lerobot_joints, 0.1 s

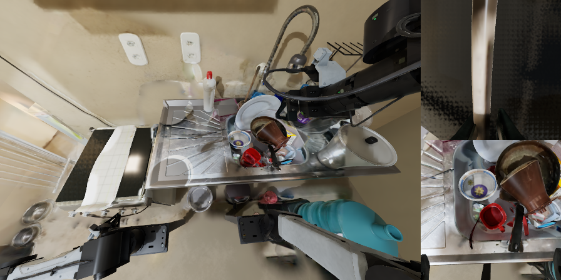R joints -13 78 98 -84 -6 -11, 277 -274 318, 46 1 -89, 0 -100 -1, 98. L joints 101 191 99 -16 56 19, 85 528 -324, 85 -2 -53, 53 4 85, 15. Camera 62 -10 550, 52 -7 -85, -8 -100 3
{"right_j1.pos": -12.5, "right_j2.pos": 77.5, "right_j3.pos": 97.7, "right_j4.pos": -83.6, "right_j5.pos": -6.3, "right_j6.pos": -10.9, "right_grip.pos": 100, "left_j1.pos": 100.8, "left_j2.pos": 191.1, "left_j3.pos": 98.9, "left_j4.pos": -16.2, "left_j5.pos": 55.9, "left_j6.pos": 18.8, "left_grip.pos": 15}

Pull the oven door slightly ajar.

{"right_j1.pos": -12.5, "right_j2.pos": 77.5, "right_j3.pos": 97.7, "right_j4.pos": -83.6, "right_j5.pos": -6.3, "right_j6.pos": -10.9, "right_grip.pos": 100, "left_j1.pos": 105.9, "left_j2.pos": 192.6, "left_j3.pos": 103.9, "left_j4.pos": -23.7, "left_j5.pos": 51.8, "left_j6.pos": 26.6, "left_grip.pos": 11}
